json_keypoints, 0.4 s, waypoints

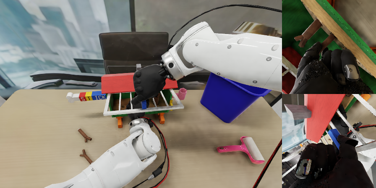R 479 -10 259, 19 0 -98, 6 -100 1, 10, tips -14 -142 199, -12 -155 192, -21 -125 110, -6 -125 109, 8 -117 98. L 599 -23 133, 78 -62 -9, 62 78 -5, 14, tips -8 132 202, 0 152 193, -19 123 108, -9 124 94, 8 116 92. Camera 166 -8 612, 69 1 -72, 1 -100 0
{"right": {"points": [456.4, -9.2, 376.7, 478.1, 5.5, 258.6, 479.8, -24.5, 259.0], "thumb": [-13.7, -141.6, 199.3], "index": [-12.3, -154.9, 192.2], "middle": [-20.9, -124.9, 110.5], "ring": [-5.8, -125.1, 109.4], "little": [8.0, -117.4, 98.2]}, "left": {"points": [505.5, 52.2, 143.4, 609.2, -9.4, 131.7, 588.0, -35.9, 133.3], "thumb": [-7.6, 131.7, 202.5], "index": [-0.4, 151.6, 193.3], "middle": [-19.3, 123.0, 108.0], "ring": [-9.0, 124.1, 93.6], "little": [7.5, 115.6, 92.4]}}

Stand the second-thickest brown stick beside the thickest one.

{"right": {"points": [456.3, -9.4, 376.5, 478.4, 0.3, 258.5, 479.6, -19.7, 258.8], "thumb": [-14.6, -142.0, 199.3], "index": [-12.5, -155.5, 192.5]}, "left": {"points": [505.1, 51.5, 134.5, 604.3, -15.7, 123.0, 591.8, -31.3, 123.8], "thumb": [-7.7, 131.7, 202.5], "index": [-0.5, 151.9, 193.5], "ring": [-9.1, 124.2, 93.6]}}
